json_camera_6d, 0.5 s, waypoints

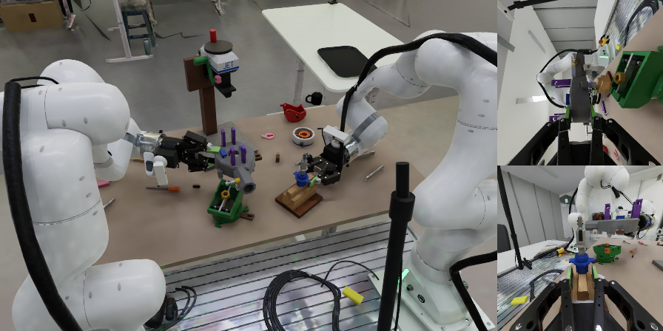R 170 42 1084, -73 45 -52, -69 -48 55, 43. L -90 -27 1033, 98 14 -15, -1 75 66, 41. Camera 834, 0 -75 -66
{"right": {"position": [0.170, 0.042, 1.084], "rotation": [0.006, -0.757, -0.653, -0.687, -0.478, 0.548], "gripper": 0.043}, "left": {"position": [-0.090, -0.027, 1.033], "rotation": [-0.211, 0.641, -0.737, -0.007, 0.754, 0.657], "gripper": 0.041}}

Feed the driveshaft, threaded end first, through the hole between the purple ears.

{"right": {"position": [0.160, 0.048, 1.077], "rotation": [0.004, -0.756, -0.655, -0.685, -0.479, 0.548], "gripper": 0.044}, "left": {"position": [-0.090, -0.027, 1.033], "rotation": [-0.212, 0.646, -0.733, 0.002, 0.751, 0.661], "gripper": 0.001}}
